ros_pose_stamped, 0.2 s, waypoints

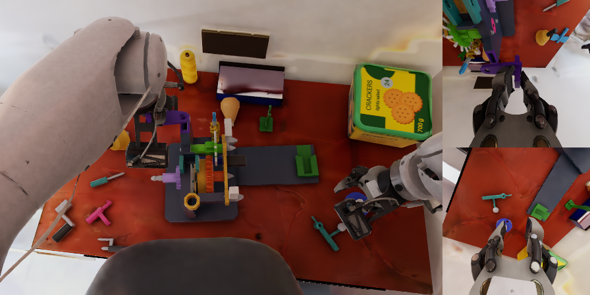R 333 -298 140, 1 37 -93, 84 49 21, 43. L 473 116 271, 23 7 -97, 0 100 7, 11. Camera 167 -24 852, 37 0 -93, 0 -100 0
right_pose: {position: {x: 0.3334, y: -0.2980, z: 0.1402}, orientation: {x: -0.474, y: -0.860, z: -0.167, w: 0.085}}
right_gripper: {position: 0.0426}
left_pose: {position: {x: 0.4732, y: 0.1156, z: 0.2712}, orientation: {x: 0.002, y: 0.993, z: 0.033, w: 0.116}}
left_gripper: {position: 0.0105}

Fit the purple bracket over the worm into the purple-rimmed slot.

right_pose: {position: {x: 0.3320, y: -0.3066, z: 0.1330}, orientation: {x: -0.464, y: -0.875, z: -0.127, w: 0.047}}
right_gripper: {position: 0.0434}
left_pose: {position: {x: 0.4782, y: 0.0794, z: 0.2828}, orientation: {x: -0.009, y: 0.992, z: 0.016, w: 0.122}}
left_gripper: {position: 0.0000}
